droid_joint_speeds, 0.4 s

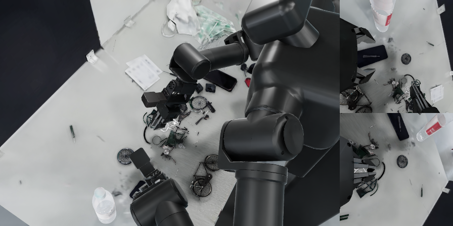R joints -23 -19 51 -109 -37 74 -10, 352 40 58, 29 40 -87, 80 -59 0, 13. L joints 41 65 7 -137 66 49 22, 251 278 89, 39 -18 -90, -42 -91 0, 79. Camera 28 559 1071, 25 -49 -84, -89 -46 0

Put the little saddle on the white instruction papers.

[-0.08, -0.04, 0.05, 0.01, -0.23, -0.03, -0.16, 0.94, 0.08, -0.02, 0.18, -0.08, 0.09, 0.08, 0.02, 0.25]
